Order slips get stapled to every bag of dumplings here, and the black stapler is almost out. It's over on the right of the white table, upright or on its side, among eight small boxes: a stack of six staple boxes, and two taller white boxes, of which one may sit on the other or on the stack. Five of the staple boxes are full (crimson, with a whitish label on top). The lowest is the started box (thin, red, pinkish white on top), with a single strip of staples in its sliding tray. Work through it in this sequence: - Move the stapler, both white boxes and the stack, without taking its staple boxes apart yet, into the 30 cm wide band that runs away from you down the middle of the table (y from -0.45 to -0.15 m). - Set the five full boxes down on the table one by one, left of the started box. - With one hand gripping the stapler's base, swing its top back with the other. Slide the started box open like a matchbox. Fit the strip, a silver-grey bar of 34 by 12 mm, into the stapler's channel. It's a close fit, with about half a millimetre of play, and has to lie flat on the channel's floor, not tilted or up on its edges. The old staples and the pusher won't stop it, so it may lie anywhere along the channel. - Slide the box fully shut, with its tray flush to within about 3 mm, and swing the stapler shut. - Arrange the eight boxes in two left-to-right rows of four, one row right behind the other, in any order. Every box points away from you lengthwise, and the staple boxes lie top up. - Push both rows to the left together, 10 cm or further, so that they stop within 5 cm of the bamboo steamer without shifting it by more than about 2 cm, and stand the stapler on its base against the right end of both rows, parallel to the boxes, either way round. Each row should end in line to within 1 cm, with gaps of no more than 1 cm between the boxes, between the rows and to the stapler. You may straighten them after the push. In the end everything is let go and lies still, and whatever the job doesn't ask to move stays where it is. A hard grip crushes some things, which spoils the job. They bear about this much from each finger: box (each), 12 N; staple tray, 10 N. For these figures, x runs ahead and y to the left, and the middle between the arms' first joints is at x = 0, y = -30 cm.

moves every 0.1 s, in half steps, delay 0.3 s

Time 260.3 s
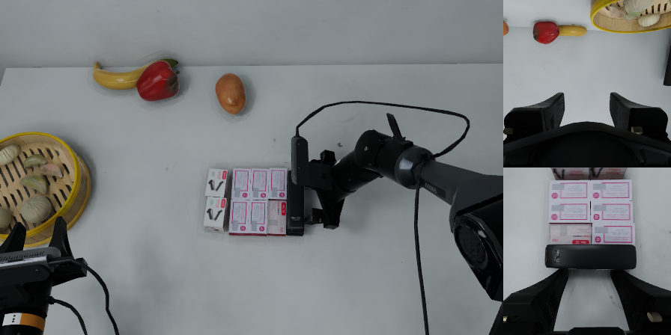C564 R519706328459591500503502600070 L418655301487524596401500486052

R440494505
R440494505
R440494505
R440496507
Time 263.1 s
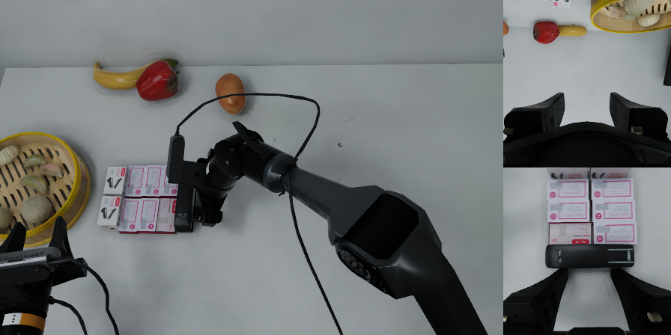C564 R467706329460592500504501600070 L418655301487524596401500486052

R495496497
R497496497
R497496497
R497498497
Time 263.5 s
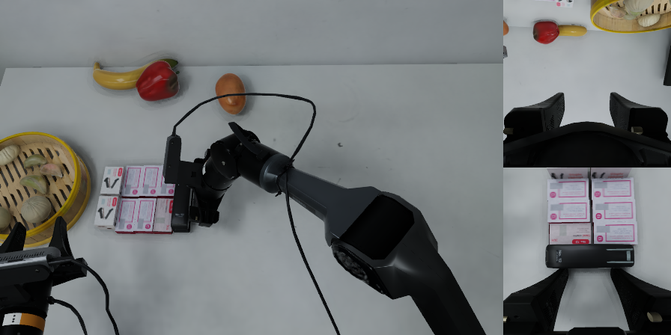C564 R466706329460592500504502600070 L418655301487524596401500486052

R498496498
hold
hold
hold
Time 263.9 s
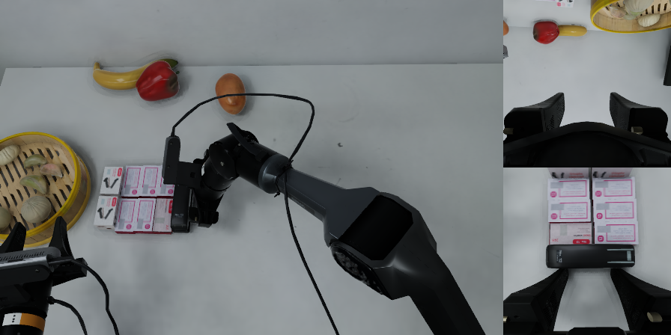C564 R466706329461592500503502600070 L418655301487524596401500486052

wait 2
R513478501501500504500
R527458500501500506500
R531424501501498512500
R528400504500500518500
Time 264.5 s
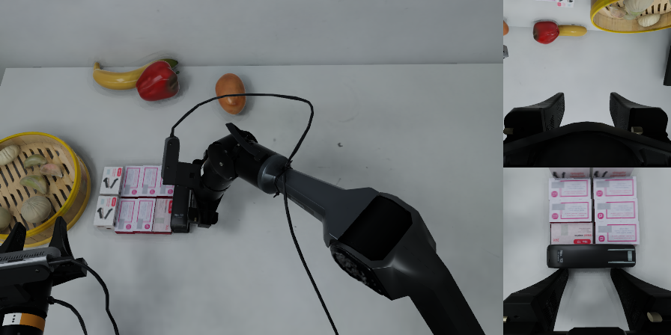C564 R466706329461592500503502600070 L418655301487524596401500486052

R524386505501500522500
R525386501499500523500
R518426498499500515500
R512466499497500507500
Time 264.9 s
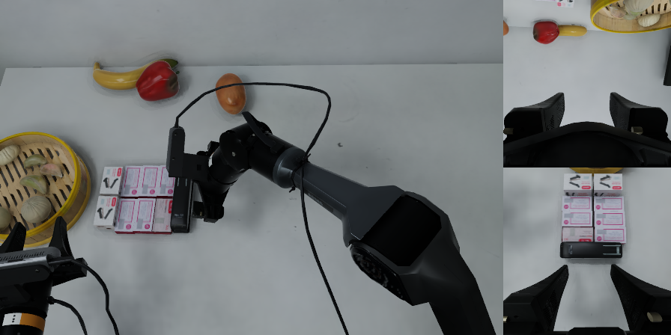C564 R469694328455589500501501600070 L418655301487524596401500486052

R510494498
R510502498
R508502500
R508502500
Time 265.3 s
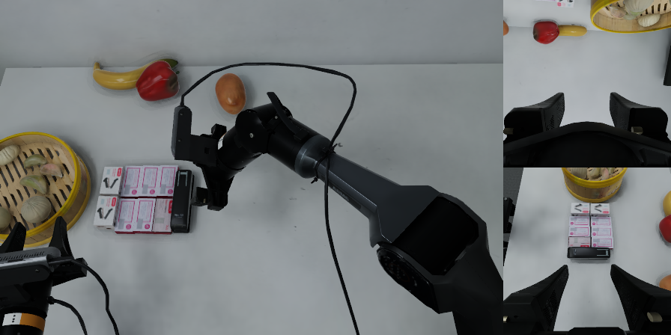C564 R470682329448586501501500600070 L418655301487524596401500486052

R506500501
R504500499
hold
hold
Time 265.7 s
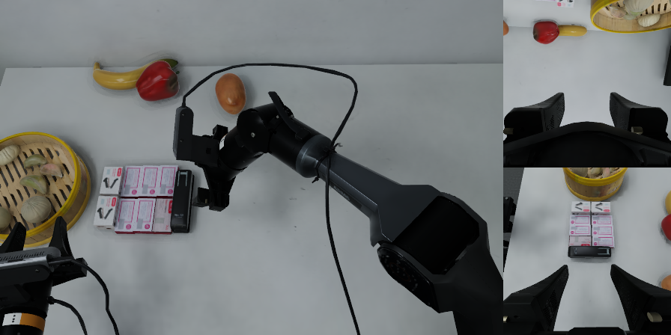C564 R471682329448586500501501600070 L418655301487524596401500486052

hold
hold
hold
hold
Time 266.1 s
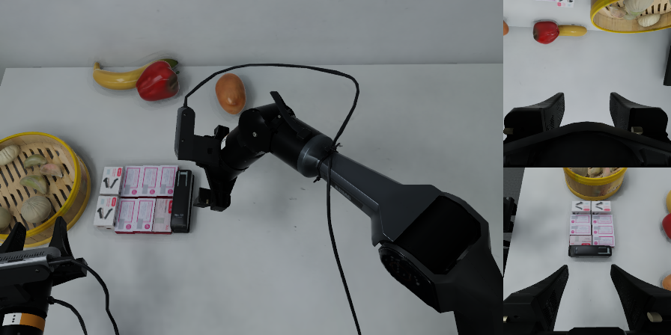C564 R471682328448586499501502600070 L418655301487524596401500486052

hold
hold
hold
hold
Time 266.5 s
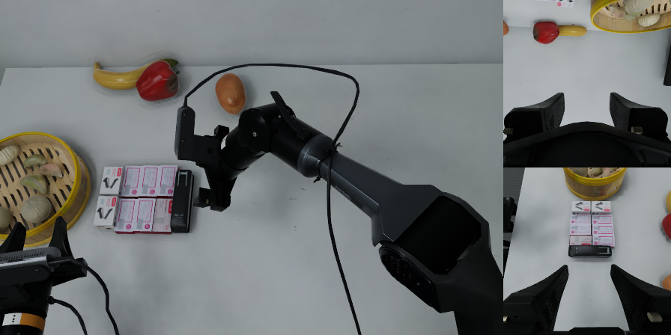C564 R471682328448586499501501600070 L418655301487524596401500486052

hold
hold
hold
hold
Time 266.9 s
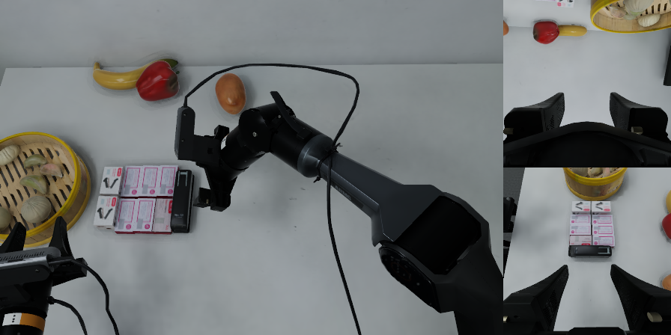C564 R471682328448586499501501600070 L418655301487524596401500486052

hold
hold
hold
hold
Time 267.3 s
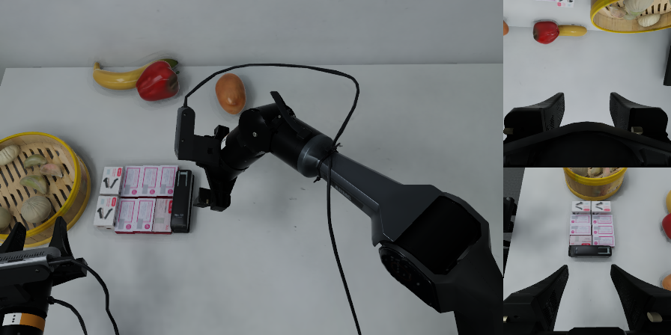C564 R471682328448586499501501600070 L418655301487524596401500486052

done
